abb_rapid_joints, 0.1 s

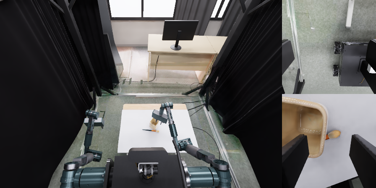R joints -58 103 81 -83 -6 117 42, 499 -160 171, -1 0 -100, -49 -87 0, 44. L joints -110 -87 102 -116 -8 132 -17, 434 429 203, 4 0 -100, 3 -100 0, 80. Camera -77 34 1317, 64 -1 -77, -1 -100 1
T_ROB_R: MoveAbsJ [-57.8,102.9,80.9,-83.0,-6.2,117.5,41.9], vmax, fine, tool0;
T_ROB_R: g_MoveTo 44.0;
T_ROB_L: MoveAbsJ [-110.1,-87.1,101.9,-115.7,-8.3,132.2,-17.5], vmax, fine, tool0;
T_ROB_L: g_MoveTo 80.0;

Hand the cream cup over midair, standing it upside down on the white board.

T_ROB_R: MoveAbsJ [-56.6,101.4,78.5,-82.1,-3.3,117.4,44.6], vmax, fine, tool0;
T_ROB_R: g_MoveTo 42.4;
